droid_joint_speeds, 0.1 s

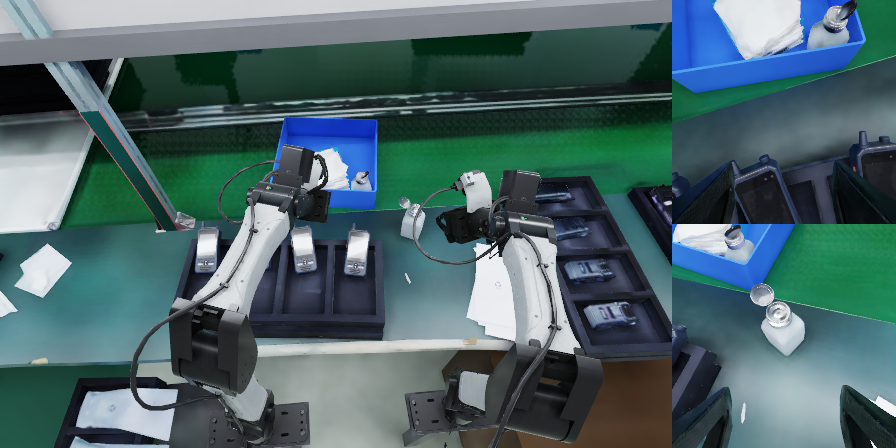R joints -17 74 65 -42 -26 -22, 349 -240 211, 67 25 -70, 28 -96 -8, 64. L joints -19 94 86 -45 0 -1, 415 69 211, 58 -19 -79, -30 -95 1, 58. Camera -109 39 889, 56 -3 -83, -8 -100 -2

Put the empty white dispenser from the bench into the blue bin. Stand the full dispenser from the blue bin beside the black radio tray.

[-0.02, 0.12, -0.22, 0.48, -0.23, -0.08, 0.36, -0.17, 0.34, 0.13, 0.42, 0.01, -0.02, 0.40]
